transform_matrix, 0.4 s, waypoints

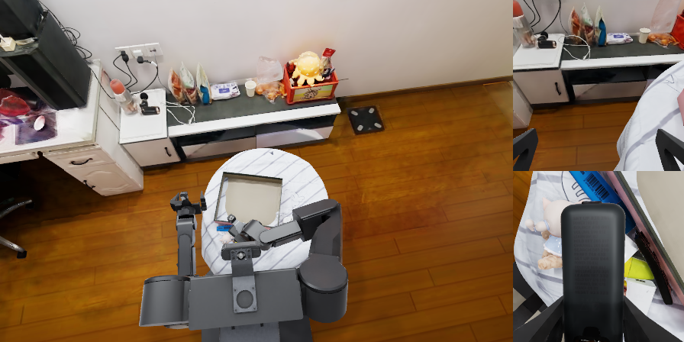R 227 7 90, 5 22 -97, 70 -70 -12, 45. L 439 236 103, 93 2 -37, 1 -100 -3, 99. Camera -14 -35 1238, 43 -3 -90, -8 -100 -1
right matrix: 0.709 0.703 0.054 0.227 0.679 -0.701 0.218 0.007 0.191 -0.118 -0.974 0.090; gripper: 0.045
left matrix: 0.373 0.007 0.928 0.439 -0.023 -1.000 0.017 0.236 0.927 -0.028 -0.373 0.103; gripper: 0.099

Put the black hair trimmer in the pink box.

right matrix: 0.670 0.737 0.093 0.364 0.694 -0.665 0.276 -0.014 0.265 -0.120 -0.957 0.101; gripper: 0.000
left matrix: 0.373 0.007 0.928 0.440 -0.023 -1.000 0.017 0.238 0.928 -0.028 -0.373 0.104
